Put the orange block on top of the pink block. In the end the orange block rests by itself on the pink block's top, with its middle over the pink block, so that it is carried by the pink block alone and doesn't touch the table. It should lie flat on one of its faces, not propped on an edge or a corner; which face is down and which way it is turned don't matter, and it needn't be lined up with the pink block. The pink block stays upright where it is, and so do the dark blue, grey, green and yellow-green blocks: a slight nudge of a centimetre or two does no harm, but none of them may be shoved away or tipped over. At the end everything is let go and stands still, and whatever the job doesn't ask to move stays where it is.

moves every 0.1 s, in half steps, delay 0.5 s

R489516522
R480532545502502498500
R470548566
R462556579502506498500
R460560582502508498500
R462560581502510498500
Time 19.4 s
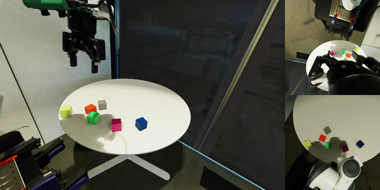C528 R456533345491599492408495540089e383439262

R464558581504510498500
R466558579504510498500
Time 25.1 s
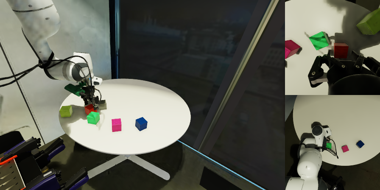C528 R428617408499600500415500553089e409467331

R502506502
R502502502500500500460
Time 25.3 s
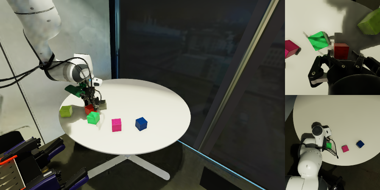C528 R428619408499600500415500553089e409468332

R502500502500500500460
R500500502500500500460
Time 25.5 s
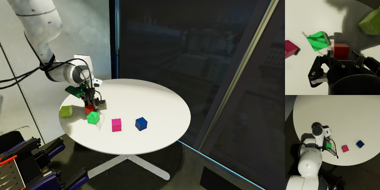C528 R428620408499600500415500553089e409469333

R500500500500500500460
R500500500500500500460
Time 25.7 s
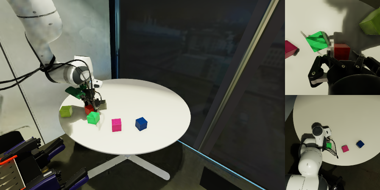C528 R428621408499600500415500553089e409470333

R500500500500500500460
R500500500500500500460
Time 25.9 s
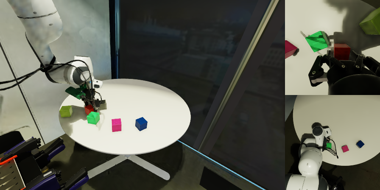C528 R428621408499600500415500553076e409470333

R500500500500500500460
R500500500500500500460
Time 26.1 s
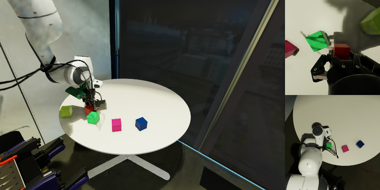C528 R428621408499600500415500553057e409470333

R500500500500500500460
R500500500500500500460
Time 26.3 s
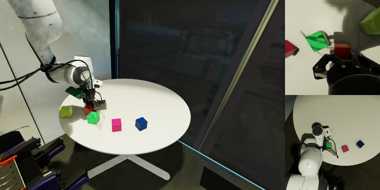C528 R428621408499600500416500554048e409470333

hold
hold
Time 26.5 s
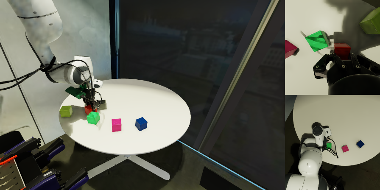C528 R428621408499600500416500554047e409470333

hold
hold
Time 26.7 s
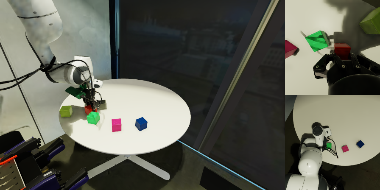C528 R428621408499600500416500554047e409470333

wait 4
R500478500
R500454500
R500414500
R497378494
R510356481
R518350465
R535380445
